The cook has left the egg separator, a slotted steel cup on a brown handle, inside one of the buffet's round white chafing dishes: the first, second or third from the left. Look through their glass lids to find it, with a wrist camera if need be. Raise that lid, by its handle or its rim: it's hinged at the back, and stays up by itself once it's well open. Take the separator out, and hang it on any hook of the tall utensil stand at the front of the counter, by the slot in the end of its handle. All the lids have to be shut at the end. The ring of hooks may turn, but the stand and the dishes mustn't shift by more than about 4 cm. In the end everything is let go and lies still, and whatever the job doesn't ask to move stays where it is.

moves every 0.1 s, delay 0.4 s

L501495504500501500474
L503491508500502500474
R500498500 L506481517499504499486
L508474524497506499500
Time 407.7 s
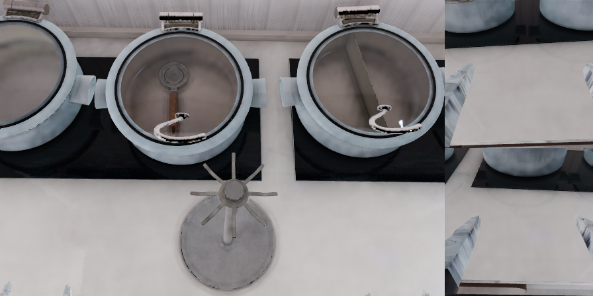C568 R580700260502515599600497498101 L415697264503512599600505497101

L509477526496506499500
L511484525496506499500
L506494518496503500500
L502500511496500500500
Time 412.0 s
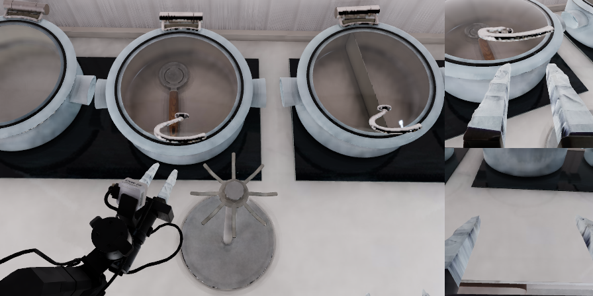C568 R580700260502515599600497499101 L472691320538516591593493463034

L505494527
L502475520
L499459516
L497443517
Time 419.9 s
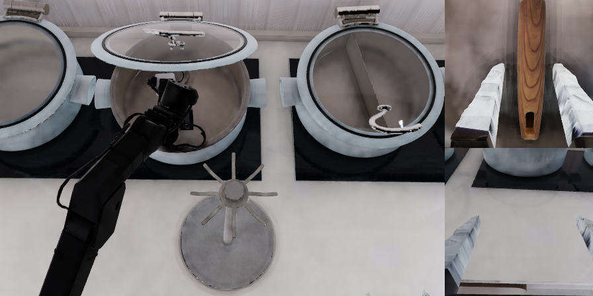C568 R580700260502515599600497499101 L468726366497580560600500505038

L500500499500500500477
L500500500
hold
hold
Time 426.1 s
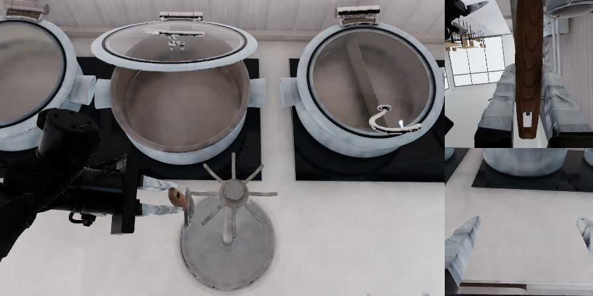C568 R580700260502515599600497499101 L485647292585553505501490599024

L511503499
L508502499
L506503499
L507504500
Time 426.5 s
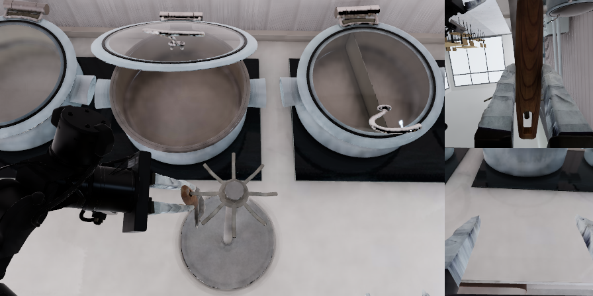C568 R580700260502515599600497499101 L489646292584553505501490599024

L506503499
L503503499
L501505500
L500504500
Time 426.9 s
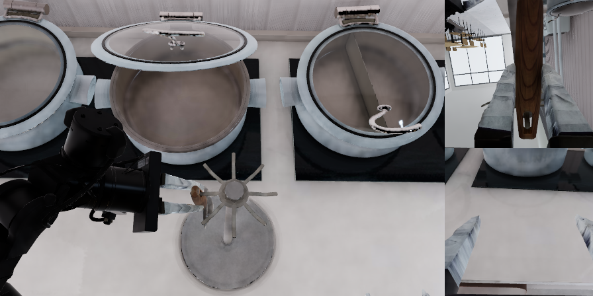C568 R580700260502515599600497499101 L492647292585553505501490599024

L499501499
L499501499
L498501499
L498501498
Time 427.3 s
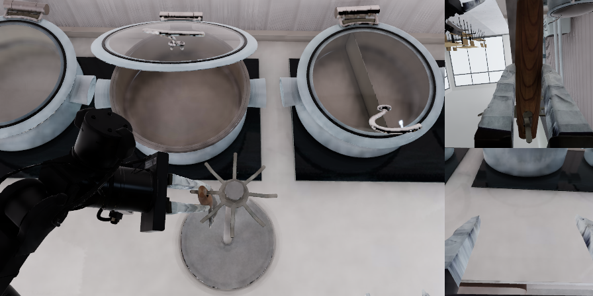C568 R580700260502515599600497499101 L494648292585553504501490599024

L499501499
L499501499
hold
hold
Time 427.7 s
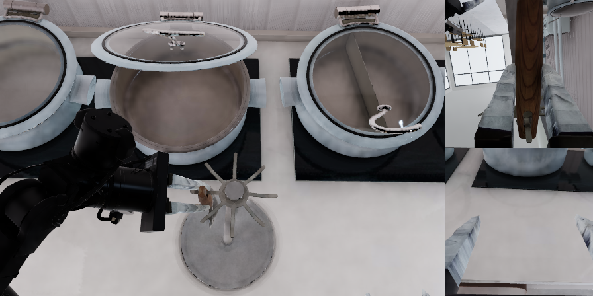C568 R580700260502515599600497499101 L494648292585553504501490599024

L499501499500500500532
L499501499500500500532
L500500500500500500525
L500498501500500500506
L501498501
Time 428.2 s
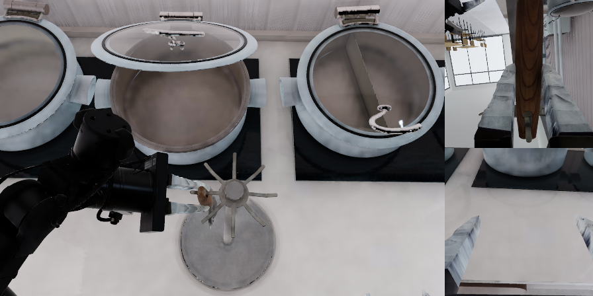C568 R580700260502515599600497499101 L494649292585553504501490599027

L501500502
L501502502
hold
hold
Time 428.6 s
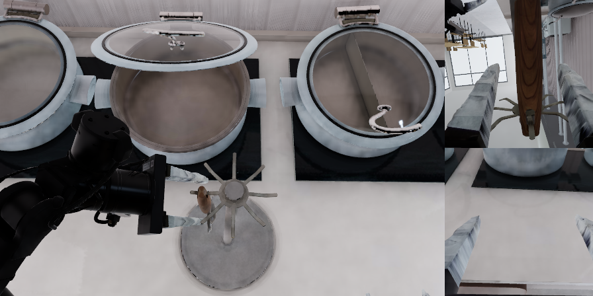C568 R580700260502515599600497499101 L493648291584553504501490600054

L491500499
L482501499
L467502504503499501500
L457499508507498501500
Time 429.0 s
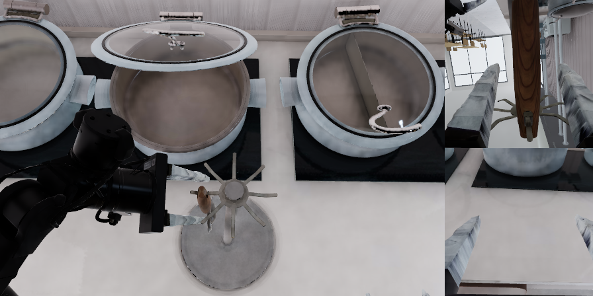C568 R580700260502515599600497499101 L494648292584554504501491600054

L467499523517494504500
L481500536527492506500
L491497539530494507500
L492496538529493508500
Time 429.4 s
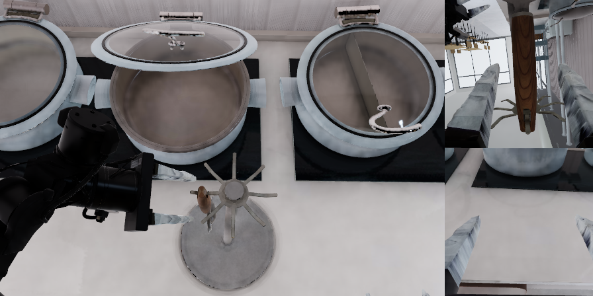C568 R580700260502515599600497499101 L486650293584555504504488599054

L491491538529492508500
L489488536528491508500
L487484533528490509500
L486482531528489509500
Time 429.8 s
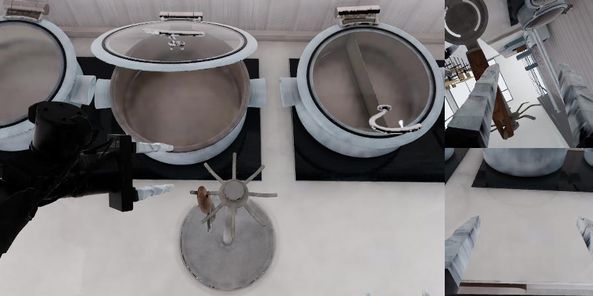C568 R580700260502515599600497499101 L479651308577555532498453588054

L484479528527488509500
L482477525526487509500
L482476527524486509500
L483477529522485508500
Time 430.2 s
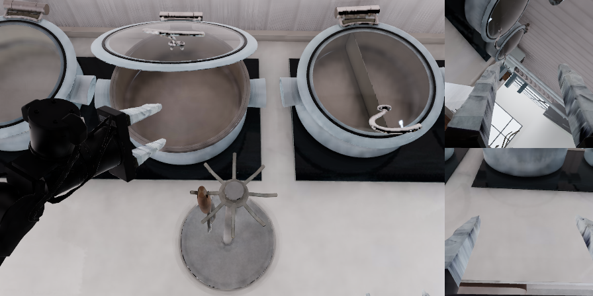C568 R580700260502515599600497499101 L474646324563545563495421561054

L498490535513491504500
L513506541504498501500
L515514537
L510514529
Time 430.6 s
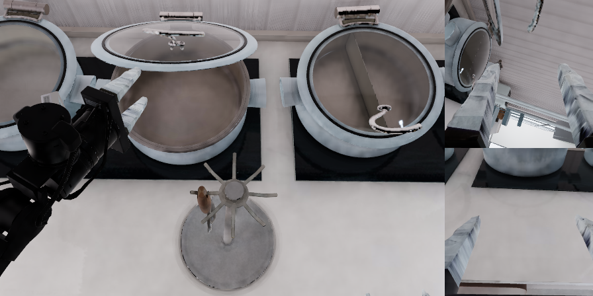C568 R580700260502515599600497499101 L467636336543523587498404527054

L505509516
L501503507
L499500502
hold
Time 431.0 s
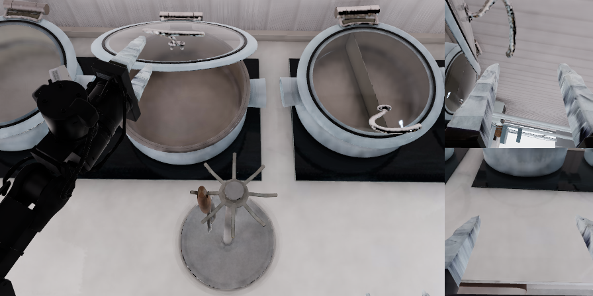C568 R580700260502515599600497499101 L470636349538517591499402519054

hold
hold
hold
hold
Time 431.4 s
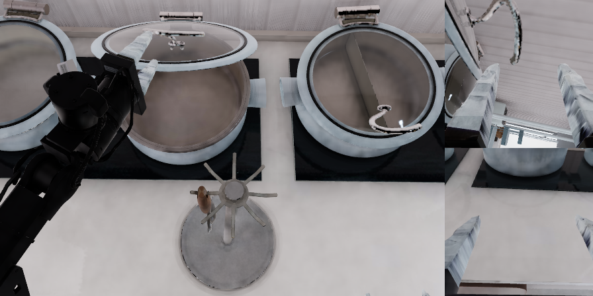C568 R580700260502515599600497499101 L471637351538518591499402519054

hold
L503503506499499500480
L506505512498499500480
L510511521497500500489
L513517527496500500500
L512519527496499500500
L512519525496499501500
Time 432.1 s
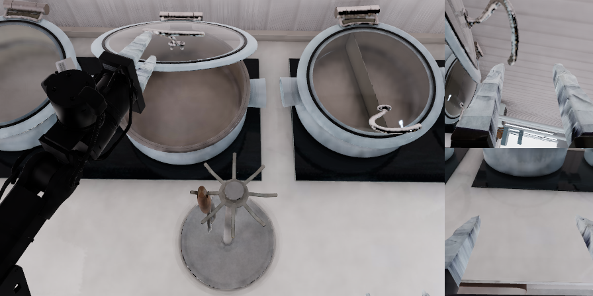C568 R580700260502515599600497499101 L471636352538517591499402519041

L509519515497500501500
L506519507498500500500
L503522496497500500500
L502520489
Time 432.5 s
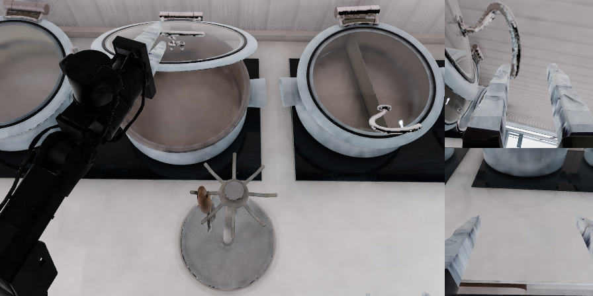C568 R580700260502515599600497499101 L474639360537520591499402522035

L501518481497500499500
L502522477495500499500
L502525476496500500500
L503528476497501500500
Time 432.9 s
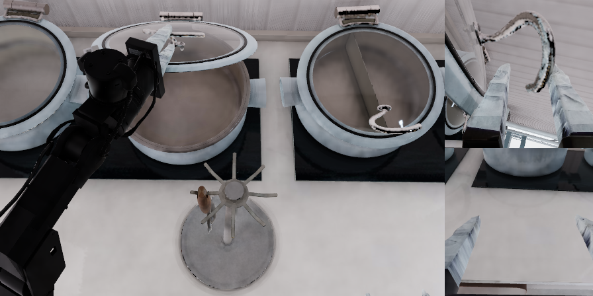C568 R580700260502515599600497499101 L476647362537522590499403524035

L504532476
L504535476
L504538476
L504540476499501500500
